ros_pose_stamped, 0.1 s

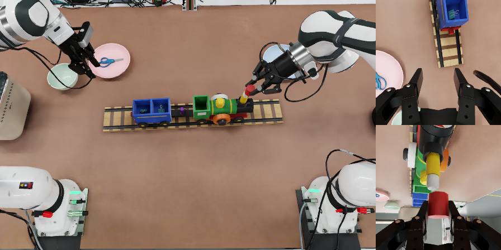R 352 -210 237, -22 67 -71, -95 -30 2, 32. L 434 367 246, -20 -32 -93, -98 10 18, 54. Camera -94 16 1035, 36 1 -93, -1 -100 -1
right_pose: {position: {x: 0.3525, y: -0.2101, z: 0.2372}, orientation: {x: -0.743, y: 0.549, z: 0.313, w: 0.221}}
right_gripper: {position: 0.0318}
left_pose: {position: {x: 0.4341, y: 0.3667, z: 0.2462}, orientation: {x: 0.668, y: -0.719, z: 0.047, w: 0.185}}
left_gripper: {position: 0.0536}

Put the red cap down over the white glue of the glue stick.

right_pose: {position: {x: 0.3595, y: -0.2052, z: 0.2338}, orientation: {x: -0.748, y: 0.543, z: 0.310, w: 0.223}}
right_gripper: {position: 0.0004}
left_pose: {position: {x: 0.4279, y: 0.3714, z: 0.2431}, orientation: {x: 0.670, y: -0.720, z: 0.043, w: 0.175}}
